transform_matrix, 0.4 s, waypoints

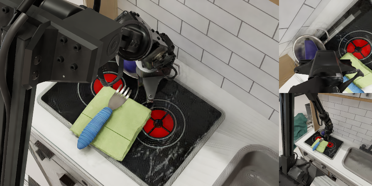R 331 77 29, 21 20 -96, -66 -70 -29, 8. Camera 23 -169 653, 38 32 -86, 64 -76 0
matrix: 0.724 -0.658 0.206 0.331 -0.690 -0.696 0.199 0.077 0.013 -0.286 -0.958 0.029; gripper: 0.008

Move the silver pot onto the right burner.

matrix: 0.729 -0.654 0.201 0.328 -0.684 -0.703 0.194 0.078 0.014 -0.279 -0.960 0.067; gripper: 0.000
